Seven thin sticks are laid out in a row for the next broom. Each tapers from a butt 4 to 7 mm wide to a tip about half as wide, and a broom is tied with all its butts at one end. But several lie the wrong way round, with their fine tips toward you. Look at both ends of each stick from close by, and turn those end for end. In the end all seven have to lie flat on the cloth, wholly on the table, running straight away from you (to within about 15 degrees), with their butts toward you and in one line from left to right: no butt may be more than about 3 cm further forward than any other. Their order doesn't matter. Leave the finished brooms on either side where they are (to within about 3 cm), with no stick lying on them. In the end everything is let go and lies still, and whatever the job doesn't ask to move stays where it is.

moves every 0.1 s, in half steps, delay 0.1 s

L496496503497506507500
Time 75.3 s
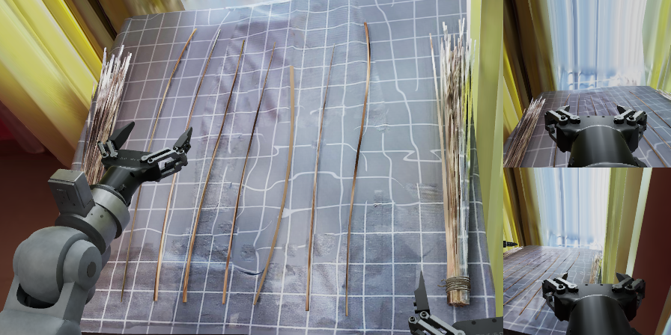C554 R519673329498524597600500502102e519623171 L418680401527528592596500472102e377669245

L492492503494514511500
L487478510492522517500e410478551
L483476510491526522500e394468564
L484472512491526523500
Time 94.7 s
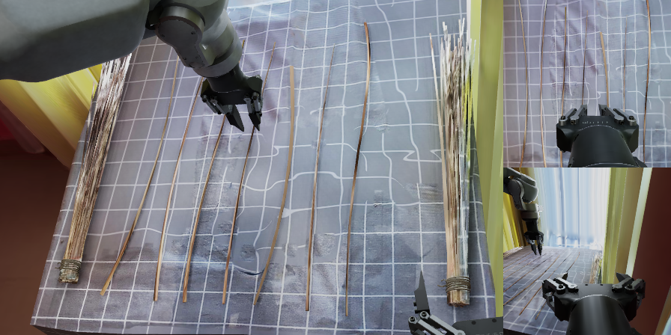C554 R519673329498524597600500502102e519623171 L449696404501600508599500486025e380588351

L511494494e492526497
L508494497e490526497
L501500496
hold
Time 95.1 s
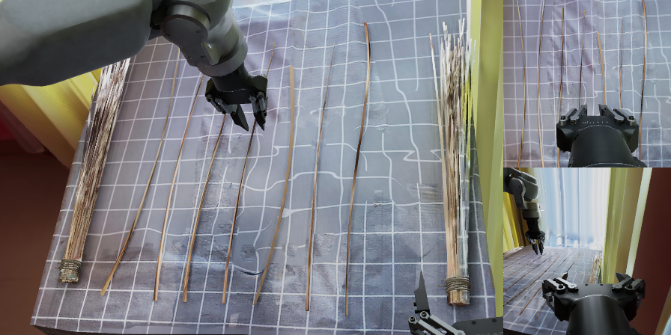C554 R519673329498524597600500502102e519623171 L451695403501600508599500487025e379591351

hold
hold
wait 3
L522514485494500499500
L544530471490500499500
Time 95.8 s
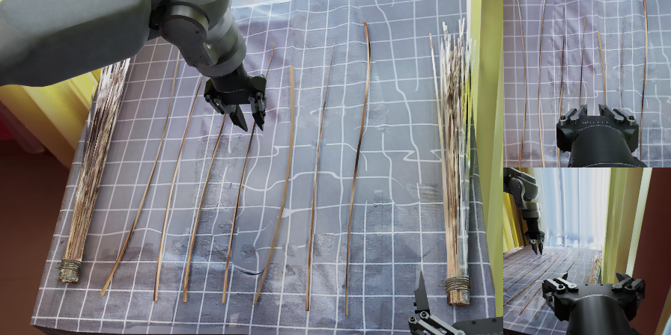C554 R519673329498524597600500502102e519623171 L451696403501600507599500487025e380592351

L543530474492500499500e531546504
L528542482494498501500e522558499
L521558489494498501500
L518550487
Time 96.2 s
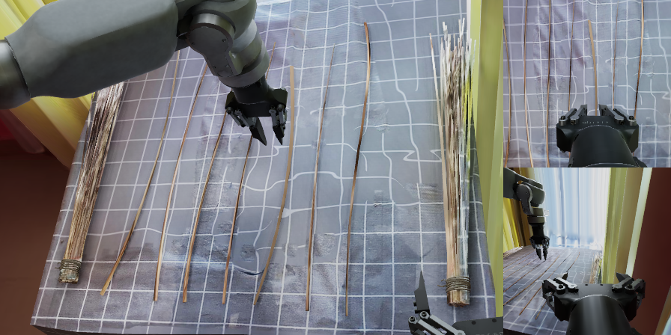C554 R519673329498524597600500502102e519623171 L458703398501600502599500487025e385599351

L509542495e511544494
L502544502e507550491
L503544493
L506530497
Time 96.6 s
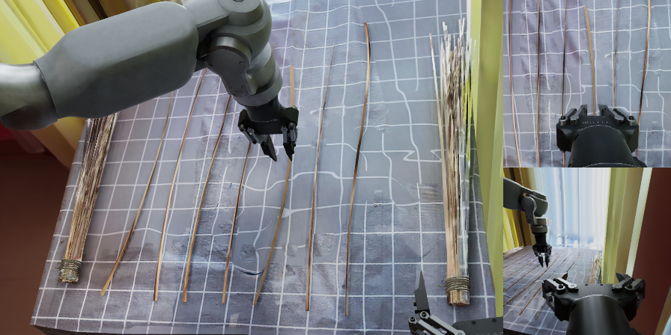C554 R519673329498524597600500502102e519623171 L459712397500600501599500486025e388607350

L506516501
L504516497
L502512500e501520496
L502510500e501520494
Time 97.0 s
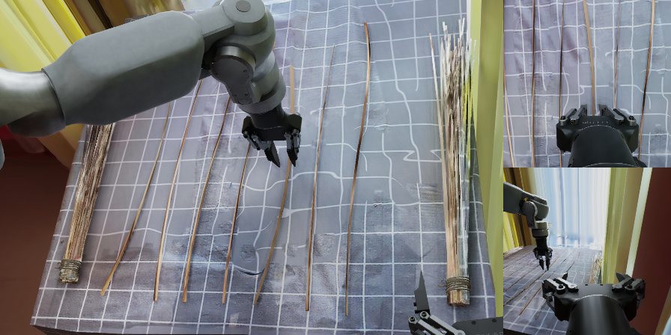C554 R519673329498524597600500502102e519623171 L459716397500600501599500487025e389610350

L504508497498500498491
L502508498498500500491
L502508498500498500486
L503510495500500500490
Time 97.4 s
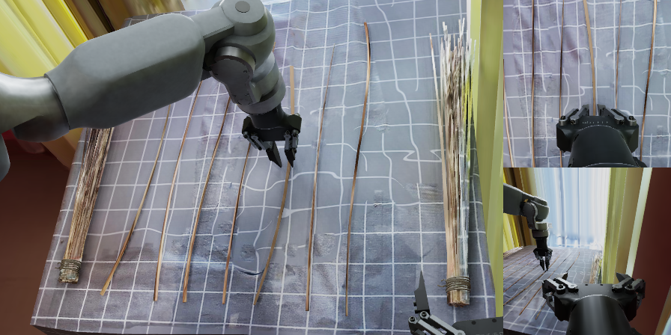C554 R519673329498524597600500502102e519623171 L459716398500600500599500487017e389612349

L505510493500500498484
L503510493498500498489
L503508493
L503508493
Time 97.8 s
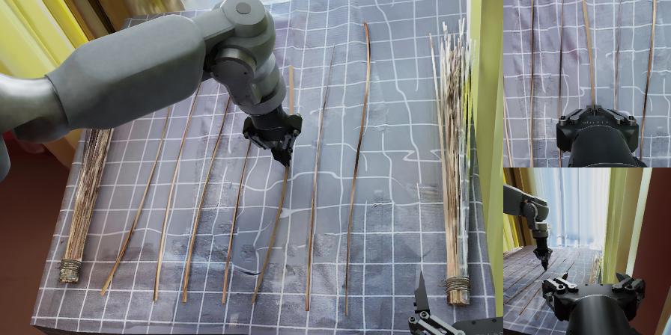C554 R519673329498524597600500502102e519623171 L460717398501600501599500487004e389612349

L501496494
L501484492
L497460492
L493440495
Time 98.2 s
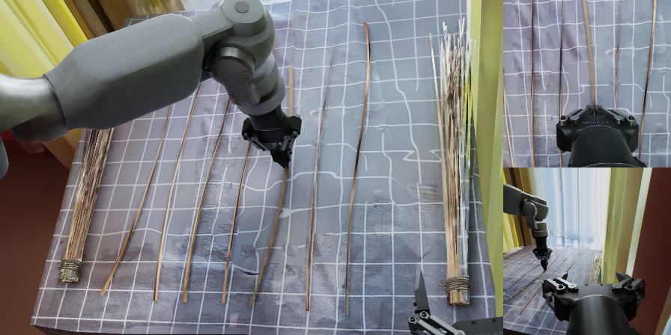C554 R519673329498524597600500502102e519623171 L459715396500600499599500487004e387611349

L486430490
L479432481e453474497
L488458486e471488496
L501486494
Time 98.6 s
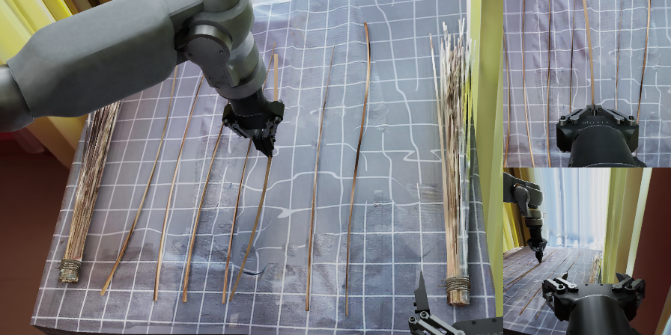C554 R519673329498524597600500502102e519623171 L455703394500600500599500487004e381606349

L505500495
hold
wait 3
L503494493503514493497
L502488488506528485497
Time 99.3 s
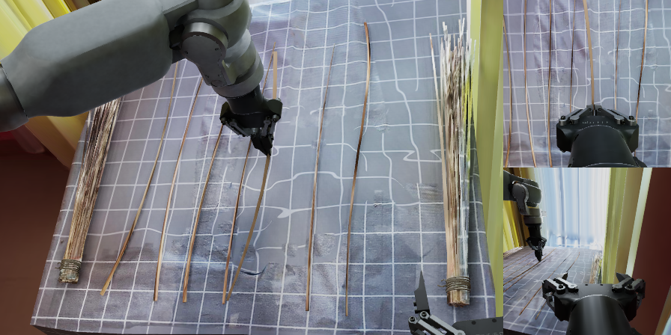C554 R519673329498524597600500502102e519623171 L456701394502600501599499485004e379604349

L498484484510532482497
L485480492512532486497e476374501
L492490487505564493497e620264505
L487496496503594504497
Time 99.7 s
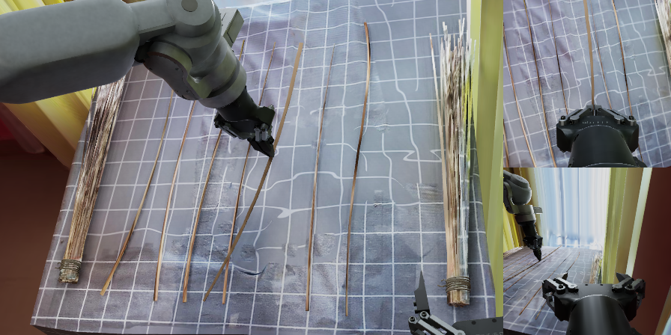C554 R519673329498524597600500502102e519623171 L458699390516599504592487463004e376586349

L475492510503620510497e703328491
L449486522504636512497e654392486
L447482514506648511497e609434486
L450482501505656509497e573464489
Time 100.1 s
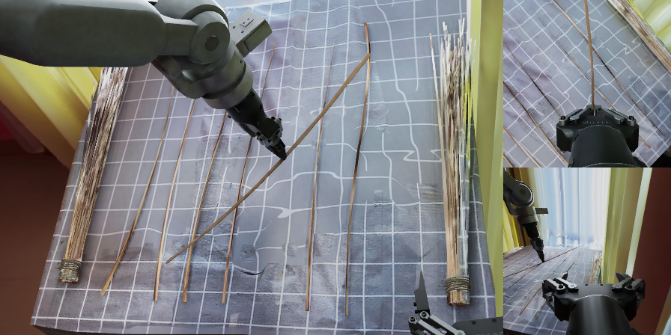C554 R519673329498524597600500502102e519623171 L461700391519598500558489420004e396564350

L452488493507656509497e540484494
L458492490511652506497e514496498
L471494492512642502497
L485496496512630496497
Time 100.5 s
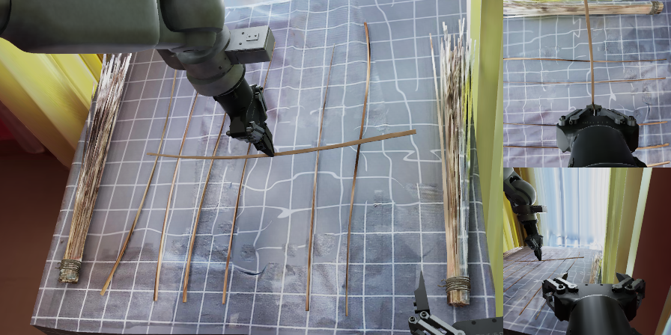C554 R519673329498524597600500502102e519623171 L457699391514599493471497404004e403561349

L494496501509610495497e473516506
L495496505511600492497e453526509
L504498501508598489497
L506498497508600489497
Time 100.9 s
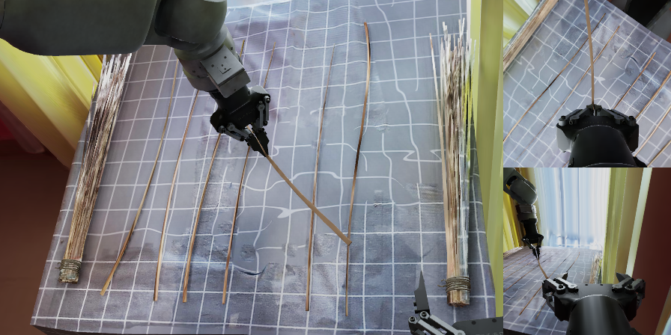C554 R519673329498524597600500502102e519623171 L455699391511599491409506458004e400563350

L502520498510570501497e483528507
L498540498514538510497e488542512
L505552491512526512497
L503546493512524512497
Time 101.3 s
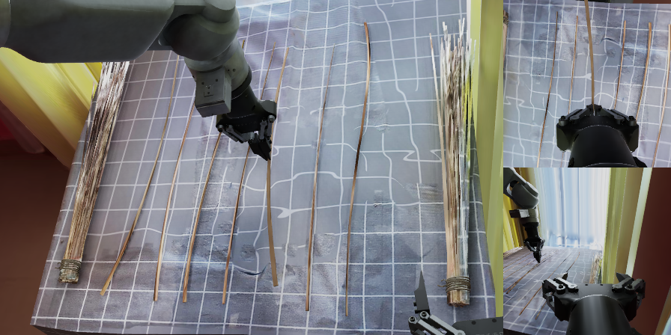C554 R519673329498524597600500502102e519623171 L455704392505600495400505503004e399568351

L504530499509518509497e501532506
L498526498503508504497e481540507
L500524500
L497522505
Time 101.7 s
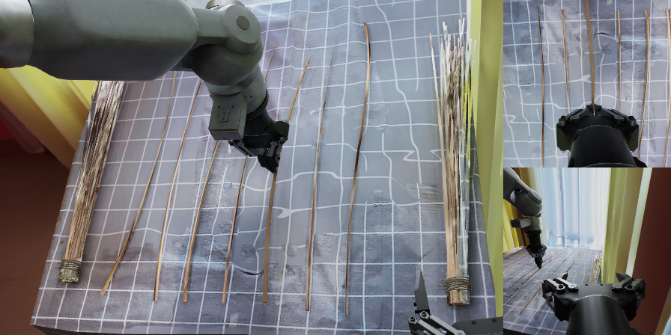C554 R519673329498524597600500502102e519623171 L455711390500600499401500514004e400574352

L499516506
L499514506e480532503
L499510506e476532503
L498510502
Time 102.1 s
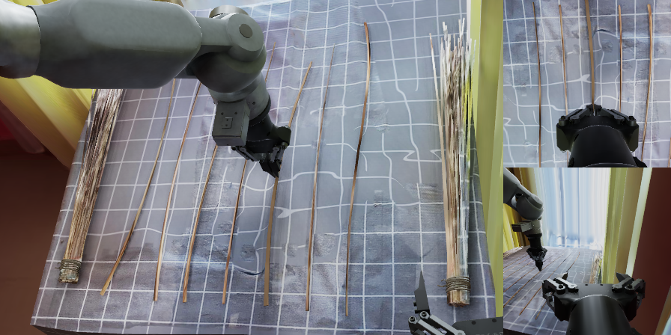C554 R519673329498524597600500502102e519623171 L455714391499600500401500514004e399578353

L501510506
L499512506
L501506504502498500523e486520500
L501500504502498500523e482520501
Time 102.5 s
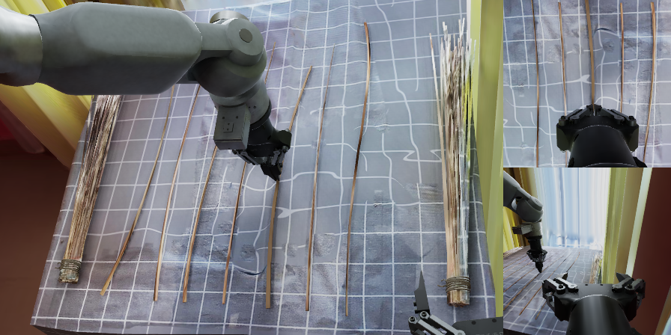C554 R519673329498524597600500502102e519623171 L455716391500600500401500514005e398581353

L498500502500498500518
L498500502500500500505
L497500505
L499498504
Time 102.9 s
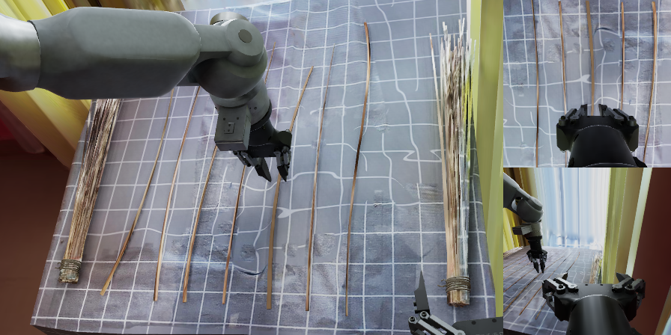C554 R519673329498524597600500502102e519623171 L455716391500600500401500513025e396583353

L499498504
hold
hold
hold
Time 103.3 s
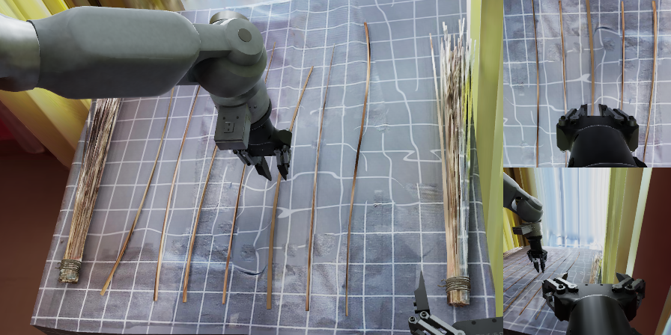C554 R519673329498524597600500502102e519623171 L455716391500600500401500513025e396583353

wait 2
L500486500
L500472500
L530458496496502501500
L559454491492504501500
L578452495492506501500e539512502
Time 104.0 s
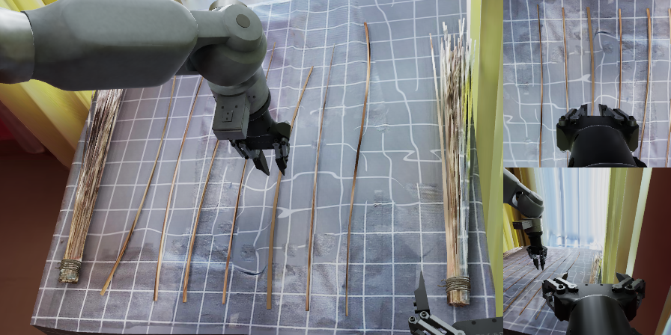C554 R519673329498524597600500502102e519623171 L458711390499600497401499514025e397581353

L573450502494506501500e535520501
L572456496492504499500
L576456493492504499500
L544472500
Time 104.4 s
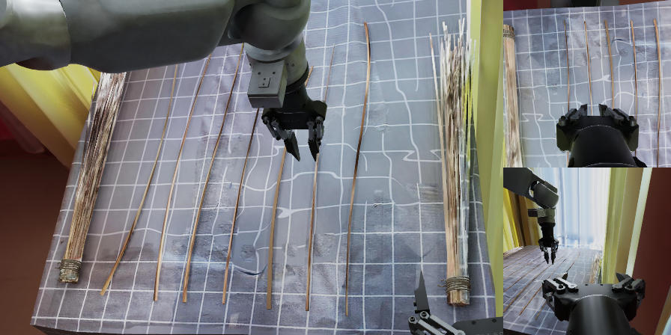C554 R519673329498524597600500502102e519623171 L472701389498600491402499518025e405583353

L515490506e504512499
L499500504e494514501
hold
hold
